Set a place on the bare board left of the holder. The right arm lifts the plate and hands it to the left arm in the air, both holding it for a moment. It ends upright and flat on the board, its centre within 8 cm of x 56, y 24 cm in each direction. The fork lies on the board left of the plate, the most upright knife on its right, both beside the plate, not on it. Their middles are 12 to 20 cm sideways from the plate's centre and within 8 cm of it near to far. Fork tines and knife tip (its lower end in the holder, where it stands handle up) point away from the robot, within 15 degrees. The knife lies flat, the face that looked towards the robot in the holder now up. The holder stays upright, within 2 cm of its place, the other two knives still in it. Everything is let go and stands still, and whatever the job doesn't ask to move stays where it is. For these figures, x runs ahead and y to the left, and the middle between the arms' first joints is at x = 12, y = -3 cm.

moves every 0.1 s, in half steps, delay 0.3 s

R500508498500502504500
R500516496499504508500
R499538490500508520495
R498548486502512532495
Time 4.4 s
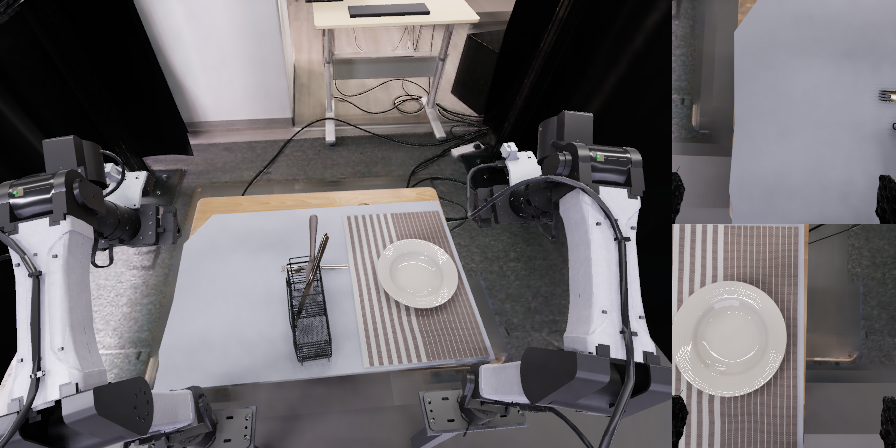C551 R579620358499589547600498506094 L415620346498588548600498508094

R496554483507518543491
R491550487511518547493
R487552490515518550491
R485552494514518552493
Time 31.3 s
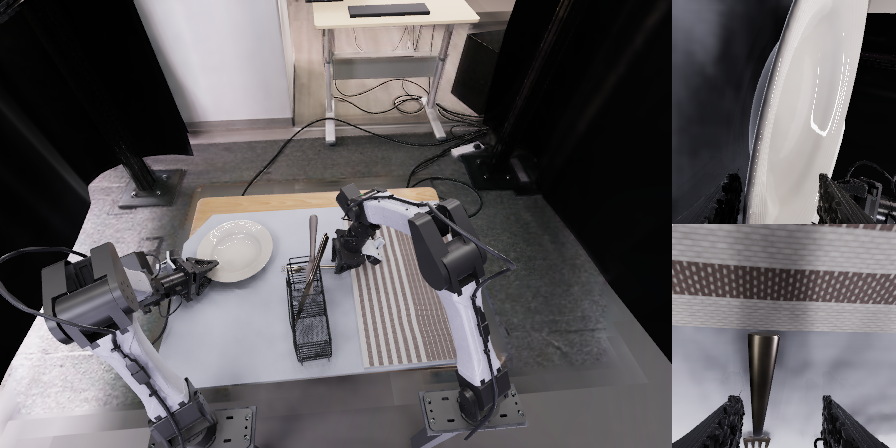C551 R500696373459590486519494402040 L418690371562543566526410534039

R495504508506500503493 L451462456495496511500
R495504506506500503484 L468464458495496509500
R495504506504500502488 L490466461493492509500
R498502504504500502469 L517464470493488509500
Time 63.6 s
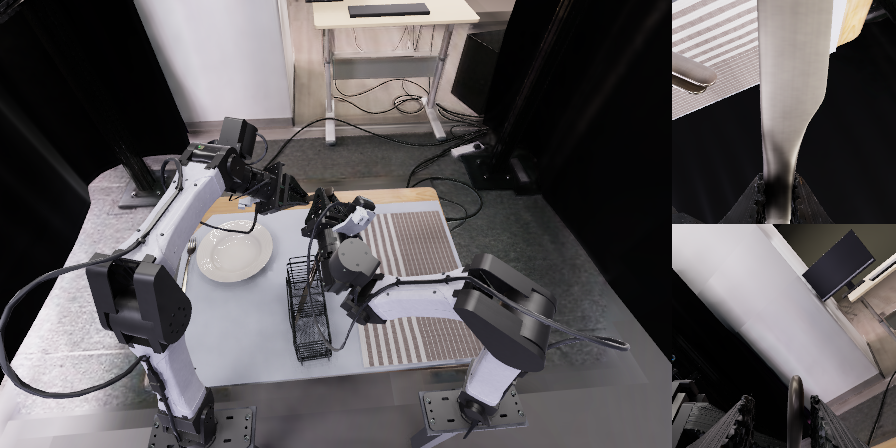C551 R495620372485479596569567526029 L483631379573564523506460592014

R540504506500516496506 L467552523506520523490
R543508515499516494508 L454572531509528531490
R542512517499516492507 L440582534510530537490
R546514523499518492509 L430584528511532542490
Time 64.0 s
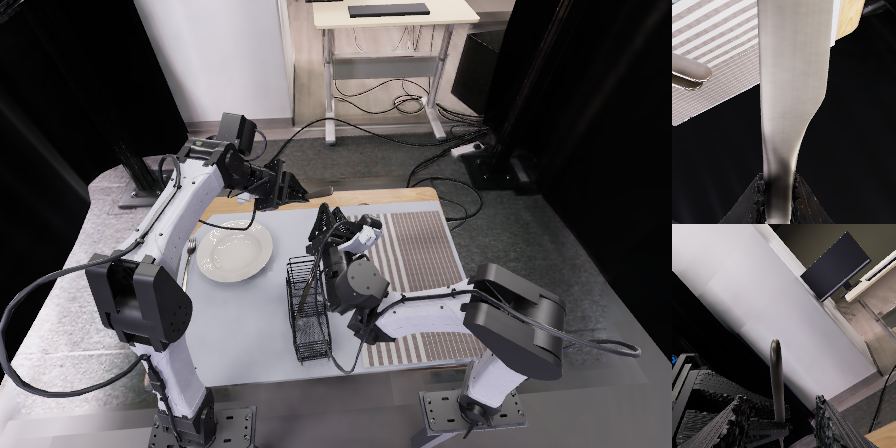C551 R498621364487478597569568525034 L483630379573565522513455589014

R546516523497518492506 L429582524513534544490
R545516525497516492508 L429582522513536546490
R545516525497516492507 L427584520511536546490
R545514527497516492509 L428586518511536546490
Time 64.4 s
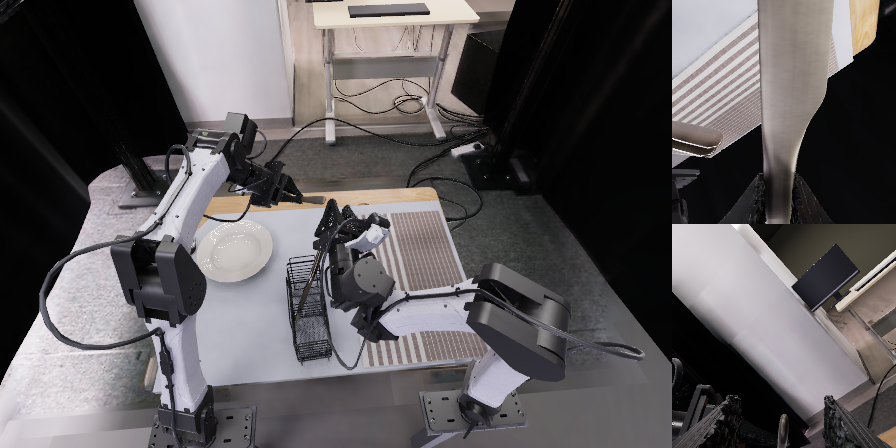C551 R503621366492478597569569521042 L478638385567573517532452581014

R545514527497516492507 L428588514509536547490
R545514527497518492509 L433588509509536547490
R545516527497518490507 L437588507509538547490
R545516527497516490509 L444590500507538547490
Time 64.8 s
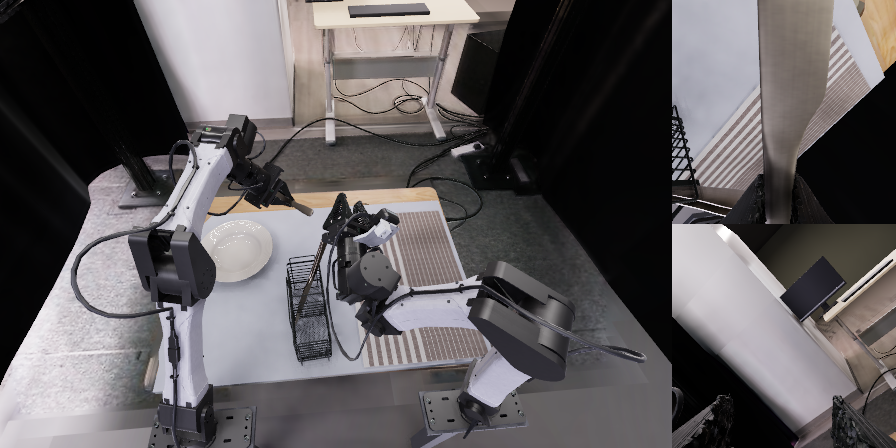C551 R509621369499478598570569517050 L471646390556582513555451568014

R545516527497516490507 L450592496507536549490
R543518527495516489509 L459598489505536549490
R541516527495516491507 L464604484502538551490
R541516527495516491509 L478598481507540549490
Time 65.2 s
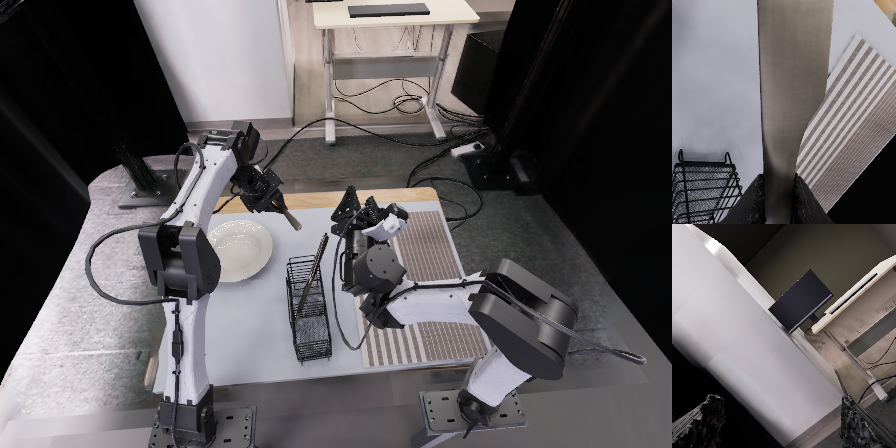C551 R515620373506478597571569512058 L466655392543590511574458552014

R543516527495516491507 L486590482511540549490
R541516527495516491508 L486584478513540550490
R537516526495514491506 L484568482517538548490
R532516524495512491506 L481556490519534542490
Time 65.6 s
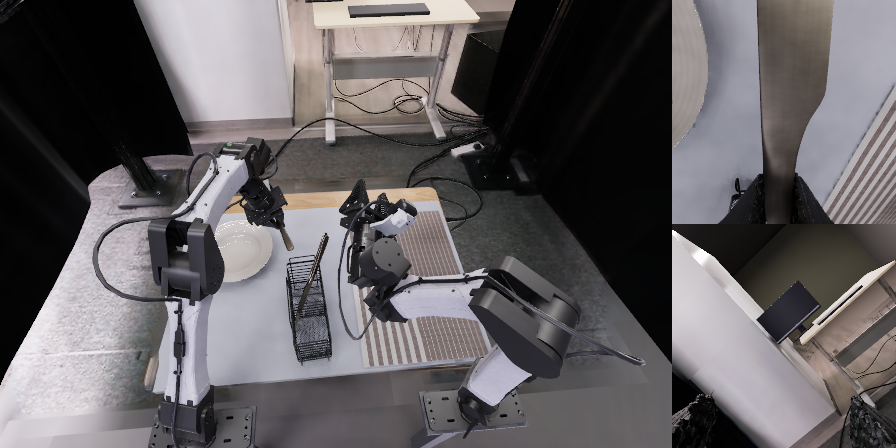C551 R521620377512478597572569507066 L464669388528596504589473536014

R524516521495510491505 L478546498522528539490
R514516516495508491500 L475524505521520530490
R510516515495506491505 L475520509518512522490
R510516515495506491500 L475518511516506518490
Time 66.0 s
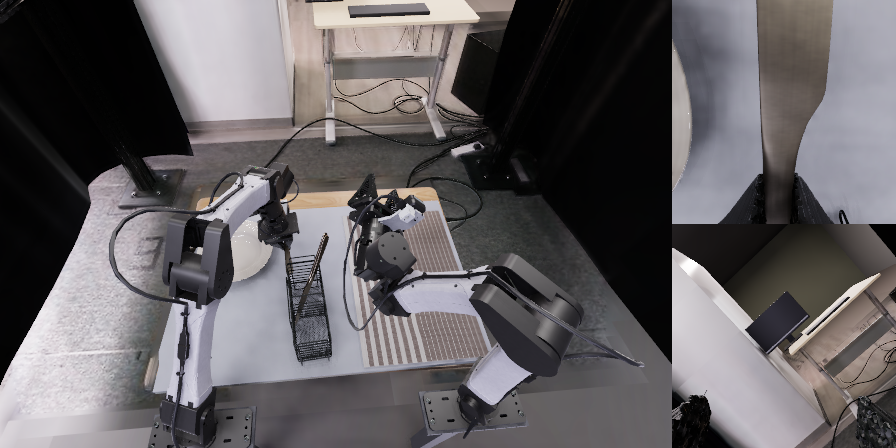C551 R526620379518478596572569503072 L466685383511599501598489516014

R510516515495506491500 L475520505512502515490
R508516515495506491500 L478518502510500515490
R506516515495506491500 L480514502509500513490
R505516513495506491500 L480508502509500513490
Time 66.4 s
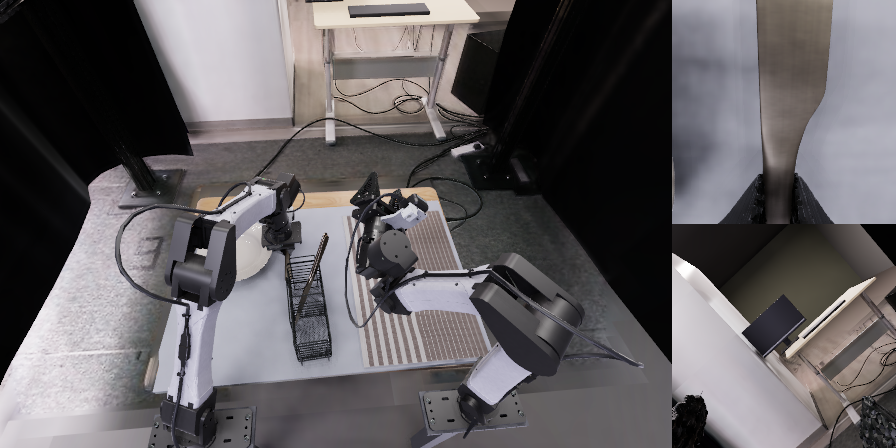C551 R528620380519478596572569502075 L466691383505600505599494508014

R506516515495506491500 L480510500507500513490
R508516515495506491500 L478512496505500513490
R510516517495506491500 L479516494503498512490
R510516517495506491500 L479520494503498512490
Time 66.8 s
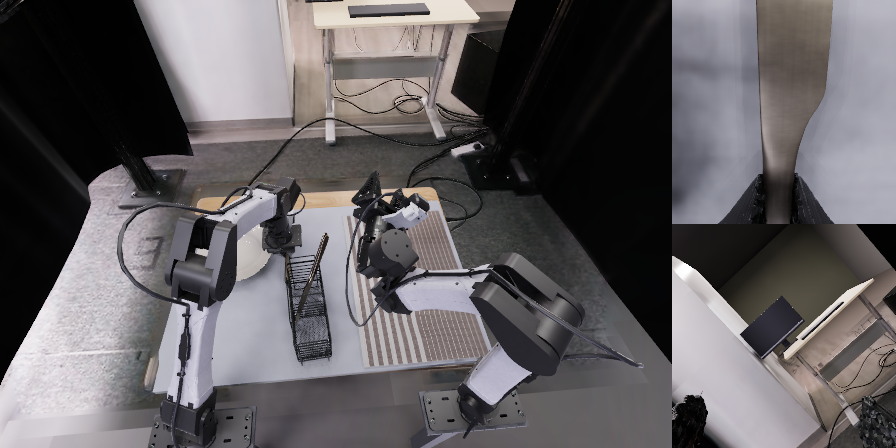C551 R528620381520478595572569501075 L466693383505600506600495508014

R506516517495506491500 L479520494502498514490
R502516514495504491500 L477518491502498514490
R500516514495504491500 L477516491500498514490
R500516514495504491500 L477514489500498514490
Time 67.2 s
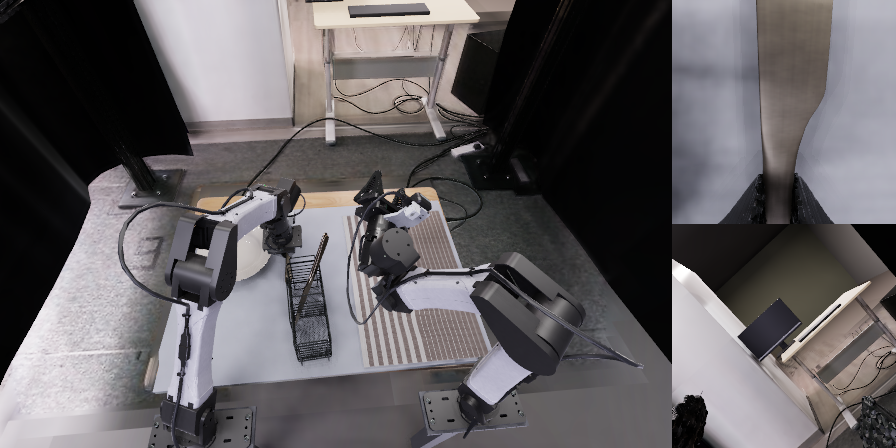C551 R530620381522478595572569500075 L466694384505600508600494507014

R500516514495504491500 L477512489500498514490
R499514512495504491500 L477512489500498514490
R497510508497502494500 L477512489500498514490
R498506504 L481506492501498512490
